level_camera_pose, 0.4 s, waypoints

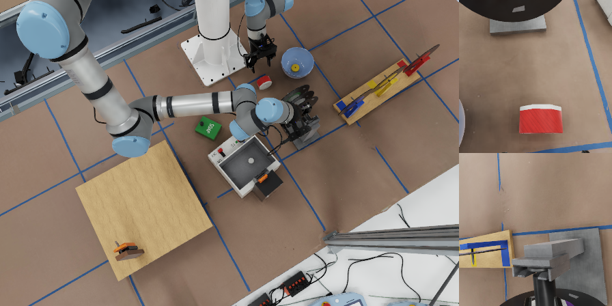R 278 1230 474, 48 84 24, -77 54 -35, 26. L 138 1354 752, 16 92 -35, -91 1 -41, 75. Camera 1445, 0 97 26, 100 0 0
R570808368548584524423554465026 L535838438516592465409501459075

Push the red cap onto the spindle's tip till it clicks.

R572814370549583528430556456050 L535838438516592465409500459076
